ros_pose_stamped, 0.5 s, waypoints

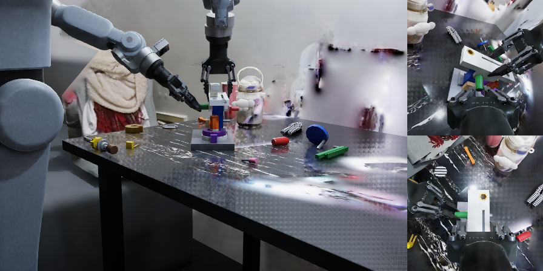R 567 -28 127, 16 20 -97, 79 -61 1, 54. L 533 20 98, 35 -73 -59, -52 -67 53, 19. Camera -278 -1018 304, 61 76 -22, 78 -62 0
right_pose: {position: {x: 0.5666, y: -0.0284, z: 0.1266}, orientation: {x: -0.890, y: -0.437, z: -0.118, w: 0.052}}
right_gripper: {position: 0.0540}
left_pose: {position: {x: 0.5331, y: 0.0203, z: 0.0979}, orientation: {x: 0.871, y: -0.187, z: 0.276, w: 0.361}}
left_gripper: {position: 0.0192}

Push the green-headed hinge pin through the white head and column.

right_pose: {position: {x: 0.5637, y: -0.0263, z: 0.1266}, orientation: {x: -0.890, y: -0.438, z: -0.116, w: 0.055}}
right_gripper: {position: 0.0135}
left_pose: {position: {x: 0.5348, y: 0.0188, z: 0.0975}, orientation: {x: 0.871, y: -0.187, z: 0.276, w: 0.361}}
left_gripper: {position: 0.0344}
